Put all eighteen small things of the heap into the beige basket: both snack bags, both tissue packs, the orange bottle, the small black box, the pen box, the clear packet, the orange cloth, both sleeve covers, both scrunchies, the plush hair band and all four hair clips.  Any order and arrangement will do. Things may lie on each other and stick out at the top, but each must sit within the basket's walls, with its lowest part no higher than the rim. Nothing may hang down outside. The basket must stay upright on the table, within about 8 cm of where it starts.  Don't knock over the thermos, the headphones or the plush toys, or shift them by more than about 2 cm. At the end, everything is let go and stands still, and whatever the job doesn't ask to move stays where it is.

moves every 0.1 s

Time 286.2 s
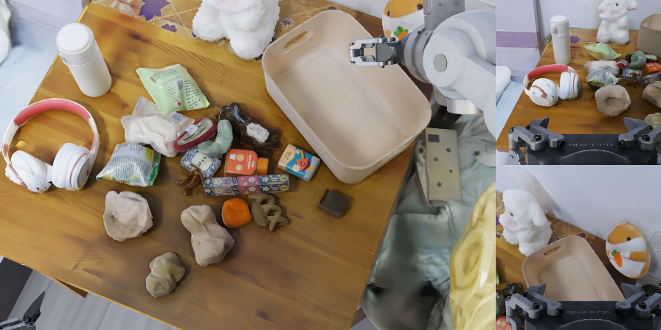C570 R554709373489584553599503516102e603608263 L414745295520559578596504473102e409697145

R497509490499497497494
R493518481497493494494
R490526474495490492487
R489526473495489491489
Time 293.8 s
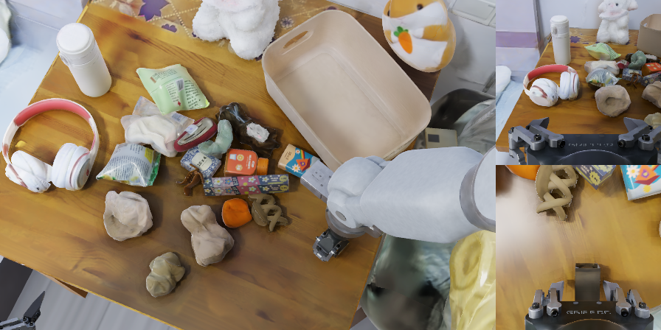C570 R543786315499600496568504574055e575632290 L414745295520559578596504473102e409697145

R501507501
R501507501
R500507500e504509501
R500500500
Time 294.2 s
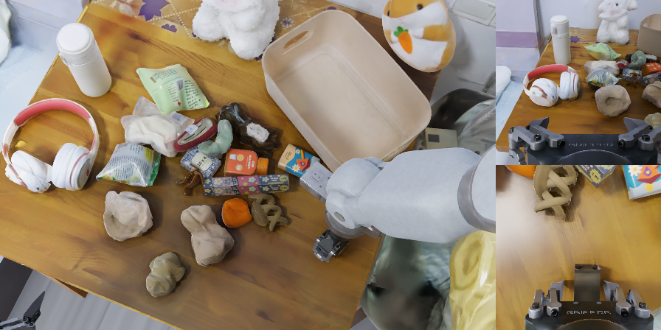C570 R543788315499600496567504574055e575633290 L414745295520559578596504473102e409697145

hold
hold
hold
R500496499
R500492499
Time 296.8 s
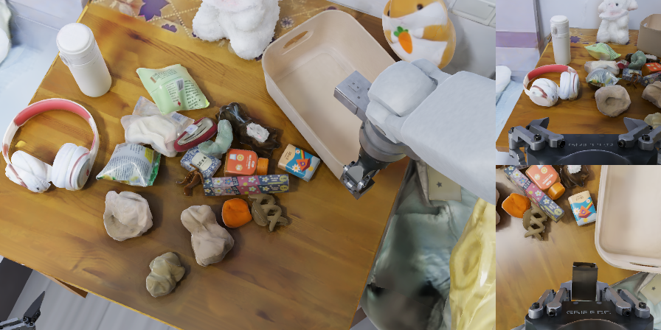C570 R549748331496600496573506569032e575607278 L414745295520559578596504473102e409697145

R515491536501503499490
R516496539502503500490
R515499536501503500490
R514508534e487520515
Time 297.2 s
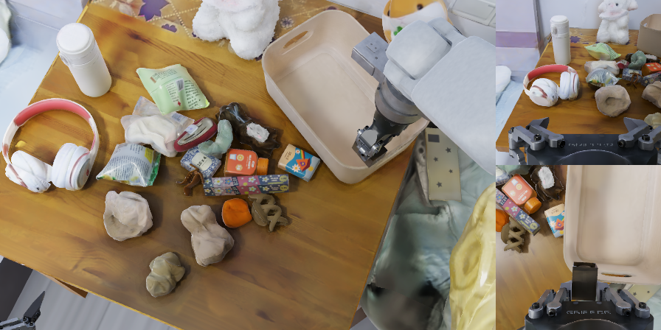C570 R554746344496600497575506566032e573611281 L414745295520559578596504473102e409697145

R513516534501502500490e485526518
R512521529501502500490
R511526524501503500490
R507532518
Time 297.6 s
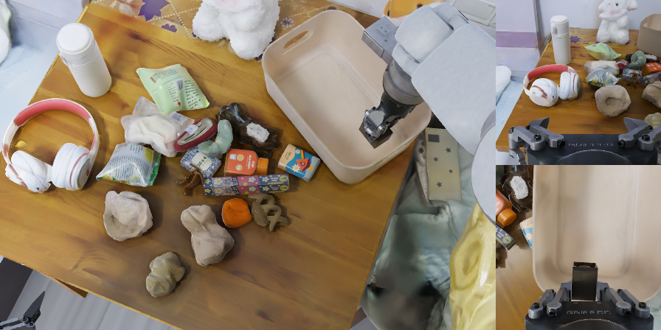C570 R559753356495600498577505563032e569622288 L414745295520559578596504473102e409697145

R505535514500502500490
R503535510
R502536507500502500490
R500535504
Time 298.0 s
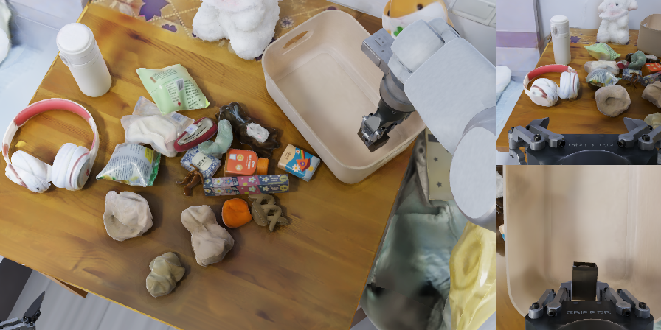C570 R561767360495600498579506561032e569635292 L414745295520559578596504473102e409697145

R499523503
R498517502
R498516503
R498518500
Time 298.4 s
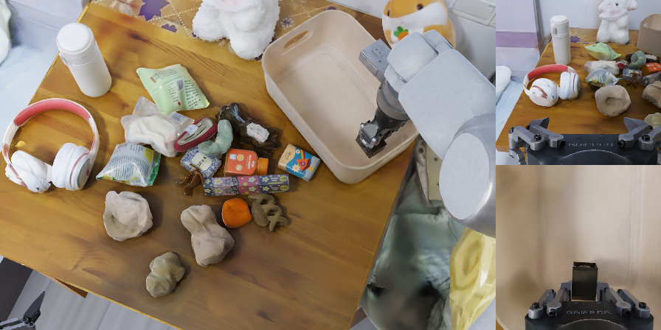C570 R561776360495600497579506560032e568642294 L414745295520559578596504473102e409697145

R497515501
R497511502
R498509502
R498508501
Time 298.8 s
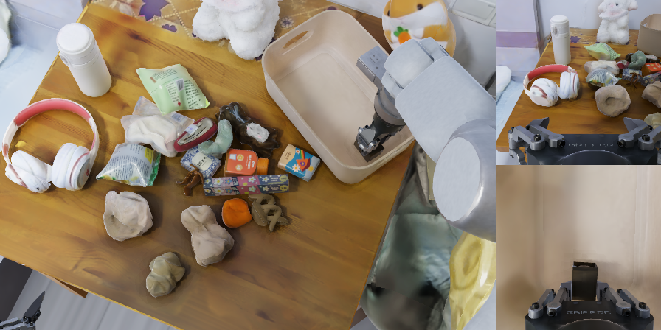C570 R561780360495600497579506560032e568646294 L414745295520559578596504473102e409697145

R498508501
R497508501
R497507501
R497504501
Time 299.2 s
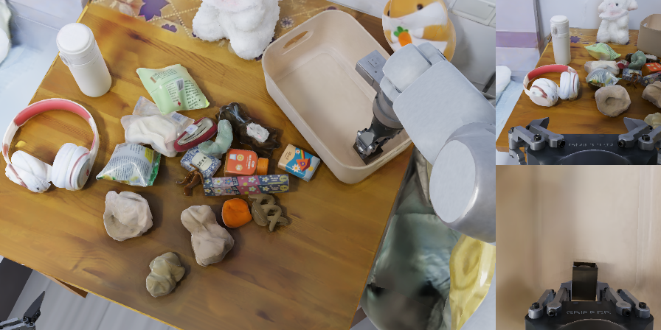C570 R561783360495600497579506560032e568648295 L414745295520559578596504473102e409697145

R498502502
R498501502
R497500501
R497500501
R497500501
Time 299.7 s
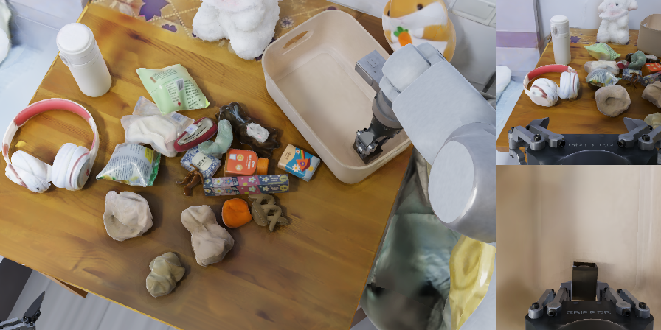C570 R561784360495600498579506561032e568649295 L414745295520559578596504473102e409697145

hold
hold
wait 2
R500500500500500501516
R500500500500500501516
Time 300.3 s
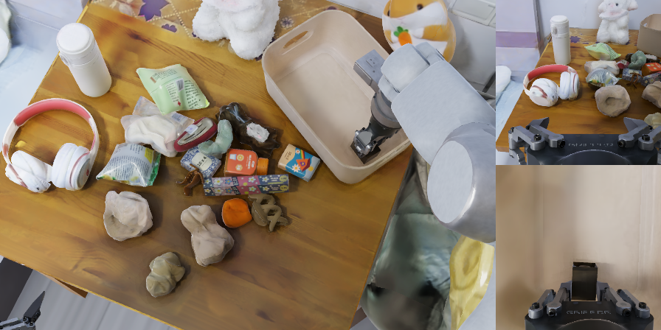C570 R560783360494600498579506561037e568649295 L414745295520559578596504473102e409697145

R502500500500500500514
R502501499500500500505
hold
hold
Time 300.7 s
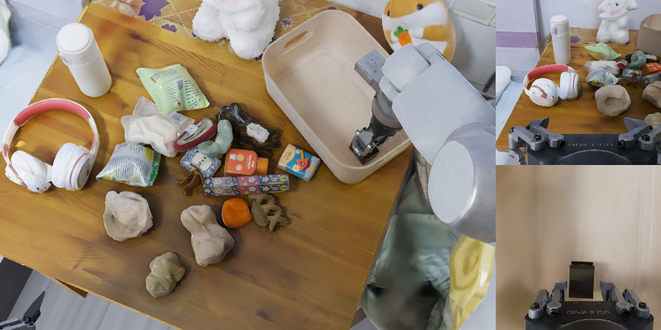C570 R561784360494600498579506561046e568648295 L414745295520559578596504473102e409697145

hold
R501486499
R501471499
R498454500501494500500
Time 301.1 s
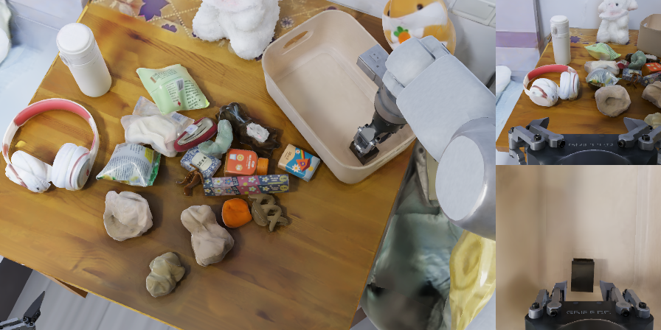C570 R561776360494600498578506562046e568642294 L414745295520559578596504473102e409697145

R495447497501487500500
R486452492501484501500
R478458489501482501500
R471471484500482501500
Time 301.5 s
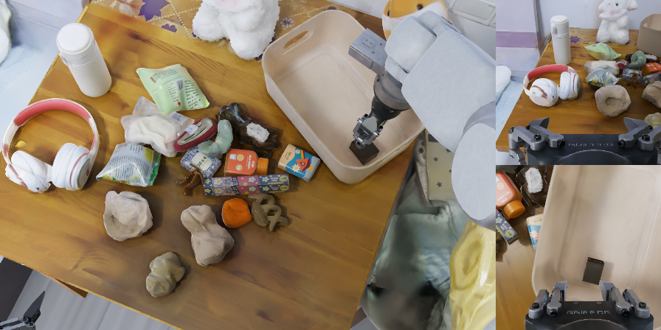C570 R555759357493600498562506578046e567627290 L414745295520559578596504473102e409697145

R469478485501483501500
R477488488500489501500e502487494
R475491488500488501500e505492496
R470492487501485502500
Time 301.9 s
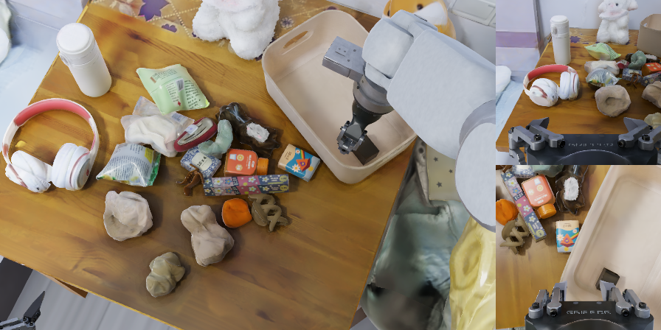C570 R548754353493600497548506588046e566621288 L414745295520559578596504473102e409697145

R474494489500489502500
R475496488500489501500
R471498487501485500500e504498498
R474498489501488500500e509501499
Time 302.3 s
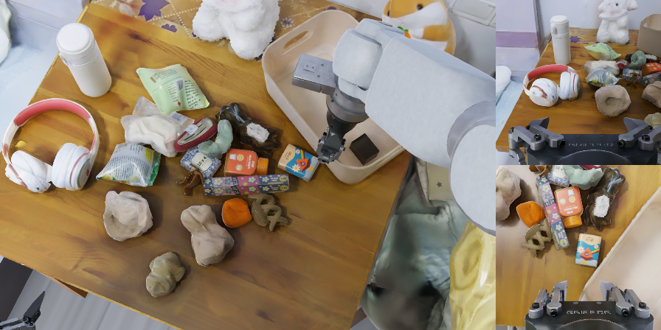C570 R536752348493600497528505596046e565618287 L414745295520559578596504473102e409697145

R471501488500490503500
R471505487501487502500
R473505487501488501500
R475511488500488501500e505512505
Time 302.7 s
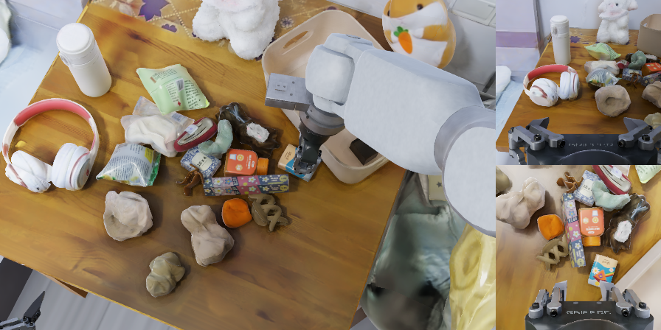C570 R526754344491600497514504599046e564619287 L414745295520559578596504473102e409697145

R476516490501488501500e508519507
R472519488500489502500
R482519492500492501500
R490519496500496500500e506521506
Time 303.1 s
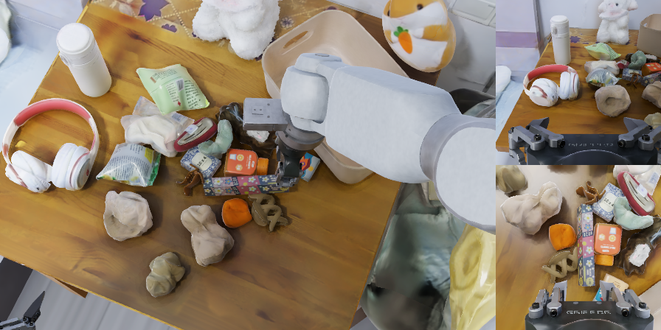C570 R518762341491600497498503600046e565626290 L414745295520559578596504473102e409697145

R496517499501498500500e512522505
R494513499500499502500
R496510500
R497508501500499500500
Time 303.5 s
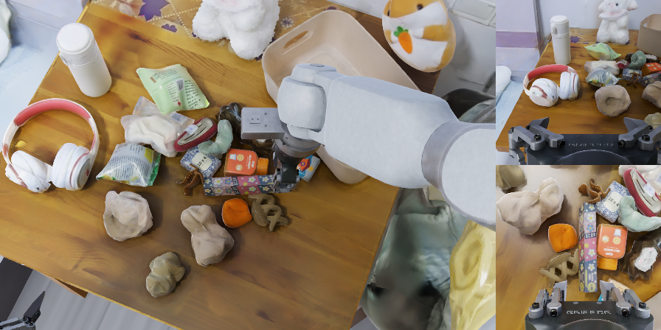C570 R517767341490599496497503600046e568632292 L414745295520559578596504473102e409697145

R497507500e507514502
R497507500500498500500e510515502
R496507499
R497507500500499500500
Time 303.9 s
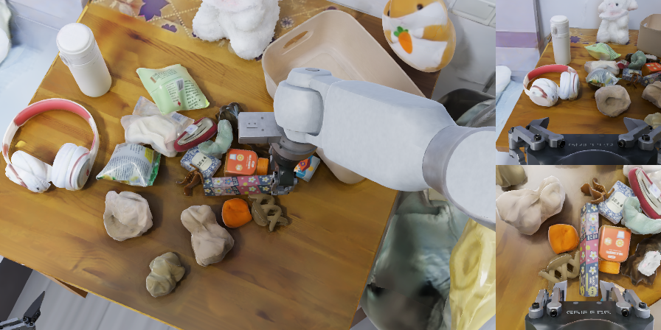C570 R516769341490599496495503600046e569636292 L414745295520559578596504473102e409697145

R498504501
R498501501e503504500
Re504503500
hold
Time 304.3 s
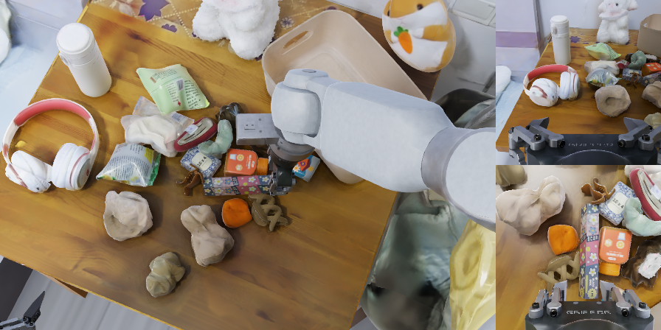C570 R516770341490599496494503600046e570638293 L414745295520559578596504473102e409697145

hold
hold
R506505503
R511510505500502500500
R510508504
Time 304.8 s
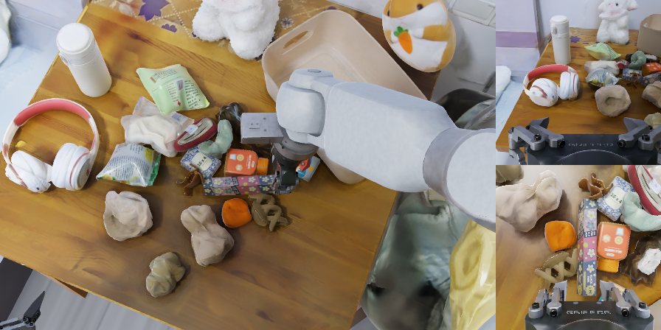C570 R518772342490599496495503600046e570640293 L414745295520559578596504473102e409697145

R504509502
R500511501e505513501
R499512500e505515501
R498509499
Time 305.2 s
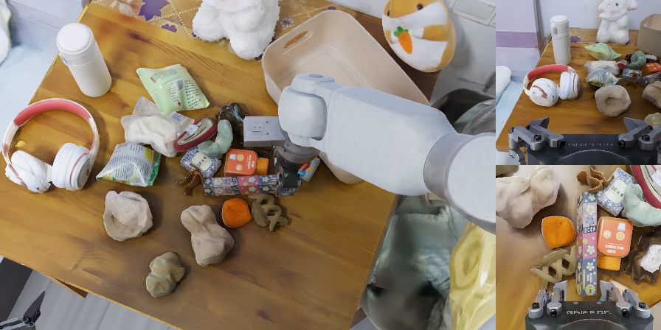C570 R519776342490599496496503600046e572644293 L414745295520559578596504473102e409697145

R499507501
R500508501
R500508501
R499508500
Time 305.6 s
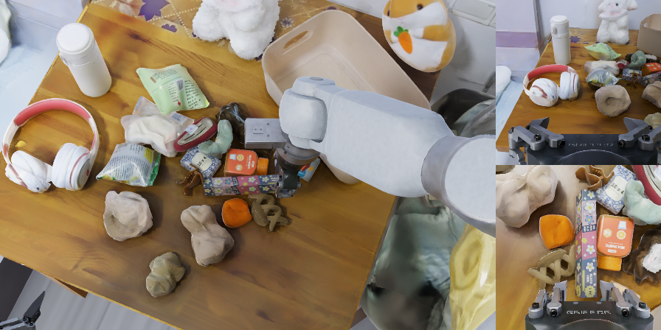C570 R519779342490599496496503600046e572646294 L414745295520559578596504473102e409697145

R499505500
R499502500500500500460
R499501501500500500460e503504500
R499501500500499500464e503504500
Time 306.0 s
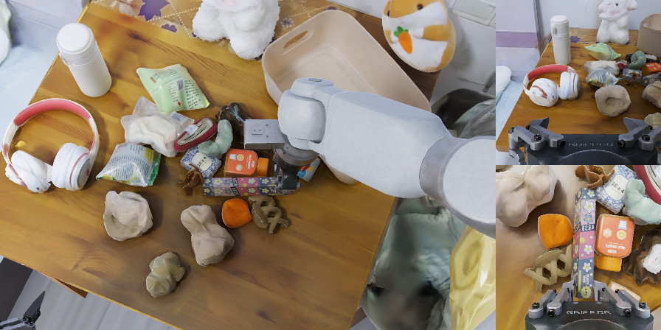C570 R519780343490599497496503600027e572647294 L414745295520559578596504473102e409697145

R499500499500500500473
R500500499500500500473
R500500499500500500473
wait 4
R500487500
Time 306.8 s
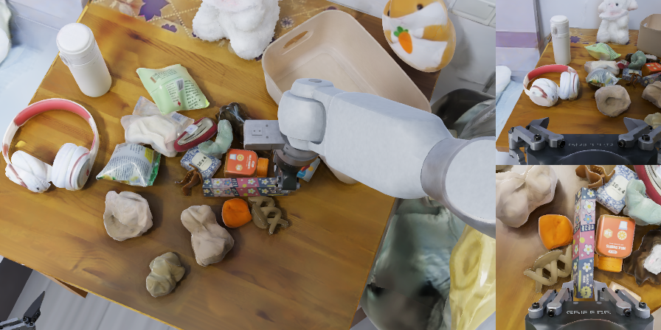C570 R519779342490599496496503600027e573646293 L414745295520559578596504473102e409697145

R500473500
R502456506502505501490
R504447508502510501490
R511449516502514501490
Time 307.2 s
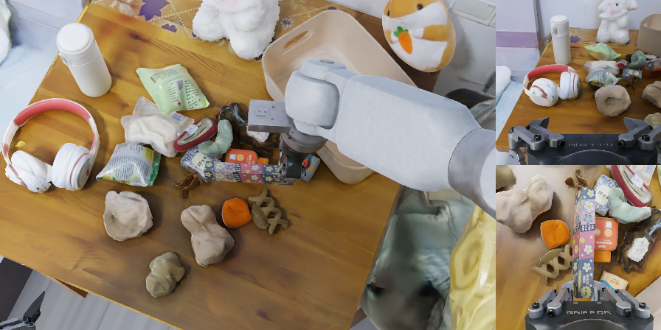C570 R520763344490599498506502600027e577637291 L414745295520559578596504473102e409697145

R514453522503516502490
R519466525503516502490e507475491
R520475526503515502490e500479493
R520485523503511500490
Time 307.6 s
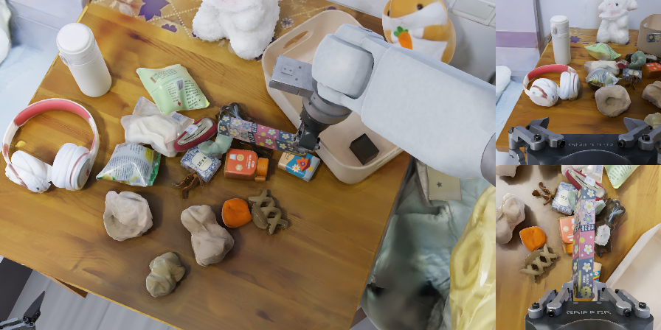C570 R526751352487599504527500596027e581629287 L414745295520559578596504473102e409697145

R520490524502512501490
R523492527502514502490e499496499
R520494525502511502490e494493500
R522497526502511500490
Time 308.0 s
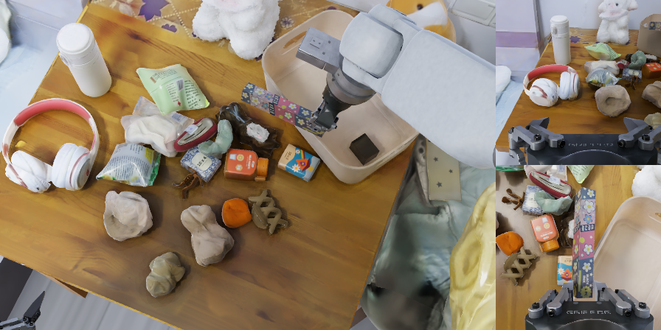C570 R534748361485599508543499590027e581628287 L414745295520559578596504473102e409697145

R521500528502513502490
R519501523502511502490
R519508522502511502490e494505504
R518514524502513503490e490510506
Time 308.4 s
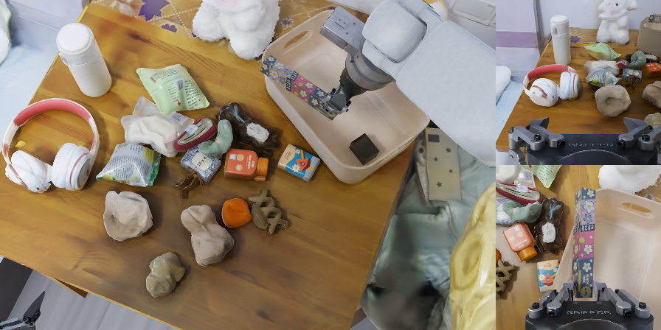C570 R539749368482598512556500583027e581630287 L414745295520559578596504473102e409697145

R520515521501511500490
R516521516501511501490
R511527516502512503490
R510530511501511503490
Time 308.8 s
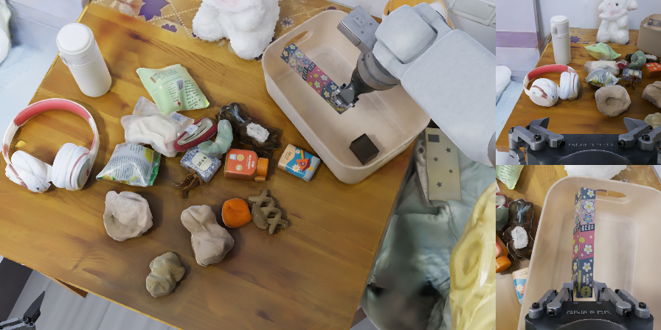C570 R546760376482597517570500571027e580639290 L414745295520559578596504473102e409697145

R509531509501510503490e494520506
R504532508501510503490e491520506
R506533505501508501490
R502522502500505501490
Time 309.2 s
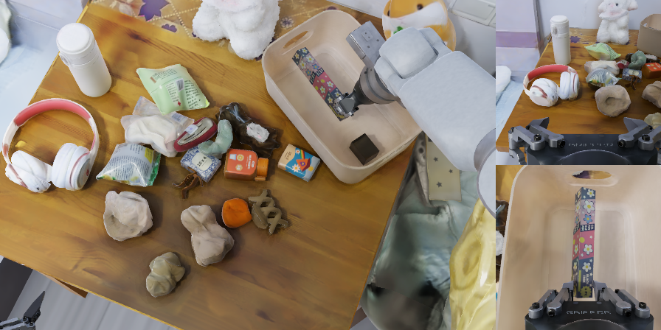C570 R548772377481596520579502562027e579647292 L414745295520559578596504473102e409697145

R500516502
R500515504
R498517502
R498514501e490507503
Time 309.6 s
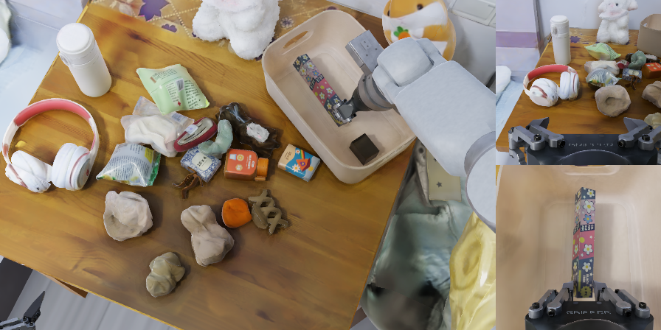C570 R548779378481596520580503560027e578652292 L414745295520559578596504473102e409697145

R499510502e490504503
R501508502
R500507501
R499507501
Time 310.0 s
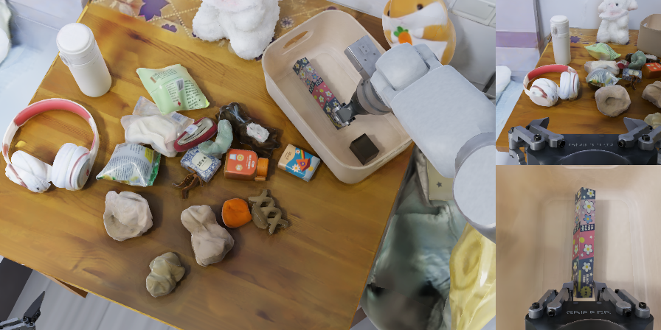C570 R548782378481596520580503561026e576654293 L414745295520559578596504473102e409697145

R499507502
R499506502
R500504501
R500503500
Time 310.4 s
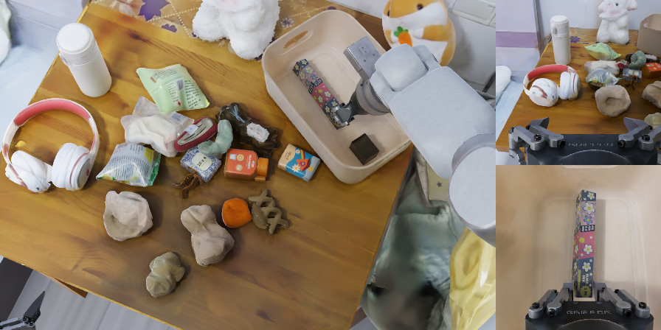C570 R548783379481596521580503561026e575656293 L414745295520559578596504473102e409697145

R500503499
R500503499
R500503499
R500503499
R500503499
R500503499
R500503498500499500517
R500503498500499500517
R500503498500500499515
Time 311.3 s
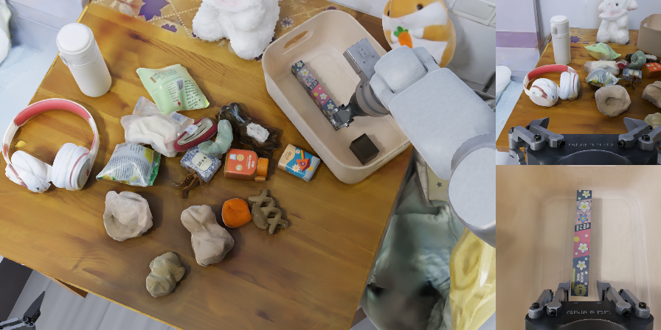C570 R548784378480596521579503561037e575656293 L414745295520559578596504473102e409697145

R500501500500500499505
hold
hold
hold
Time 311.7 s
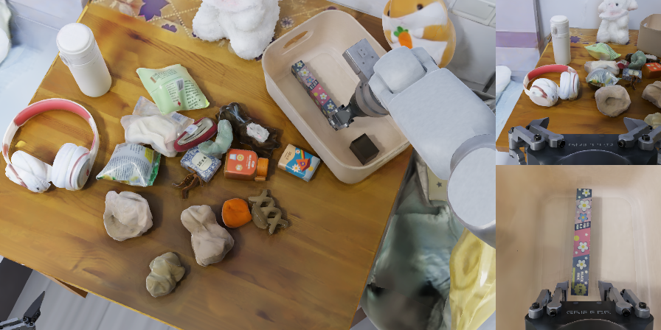C570 R548784378481596521579503561041e575655293 L414745295520559578596504473102e409697145

R503485497
R506470493
R508462492502494498500
R507464490502488496500
